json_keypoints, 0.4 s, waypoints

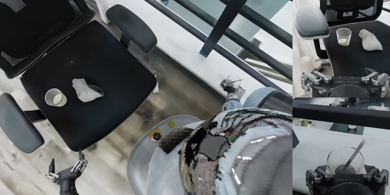R 83 -580 164, 33 -67 -67, -90 -44 0, 94. L 300 320 568, 78 -24 -58, -29 -96 0, 104. Camera 138 57 1385, 16 -13 -98, -63 -78 0
{"right": {"points": [43.2, -499.7, 244.4, 134.1, -554.2, 164.4, 32.2, -604.8, 164.0]}, "left": {"points": [206.6, 348.8, 637.1, 282.2, 261.3, 567.6, 318.4, 379.5, 567.9]}}

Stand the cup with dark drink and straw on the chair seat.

{"right": {"points": [46.2, -505.8, 238.5, 134.5, -562.1, 158.7, 37.3, -609.9, 158.4]}}
